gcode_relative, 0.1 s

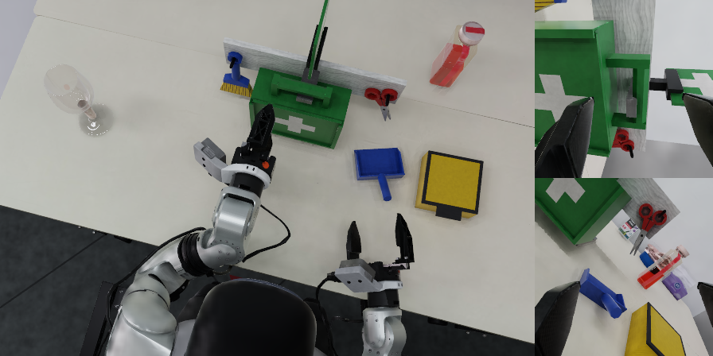R 254 -139 110, 96 28 0, 20 -68 71, 80. L 354 68 186, 98 -3 -18, 18 0 98, 63. Camera 74 -2 940, 25 6 -97, 24 -97 0

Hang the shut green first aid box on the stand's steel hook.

T1 G91 G1 X0.0 Y0.0 Z0.0 A0.0 B0.0 C0.0 S81.7
T2 G91 G1 X-3.4 Y2.8 Z-0.4 A0.0 B0.0 C0.0 S81.8
